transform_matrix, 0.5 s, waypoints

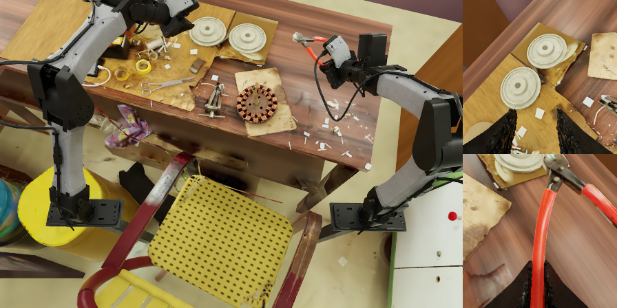R 441 -295 111, 62 41 -67, 65 -75 14, 12. L 524 121 209, 47 -59 -66, -88 -39 -27, 40. Camera -157 -10 888, 36 0 -93, 1 -100 1
right matrix: 0.446 0.646 0.619 0.441 0.521 -0.750 0.408 -0.295 0.728 0.141 -0.671 0.111; gripper: 0.012
left matrix: 0.100 -0.878 0.467 0.524 -0.708 -0.393 -0.587 0.121 0.699 -0.272 -0.662 0.209; gripper: 0.040

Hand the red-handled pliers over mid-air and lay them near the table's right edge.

right matrix: 0.451 0.580 0.679 0.419 0.480 -0.798 0.363 -0.364 0.753 0.162 -0.638 0.082; gripper: 0.000
left matrix: 0.105 -0.879 0.464 0.524 -0.708 -0.394 -0.586 0.121 0.698 -0.267 -0.664 0.207; gripper: 0.041
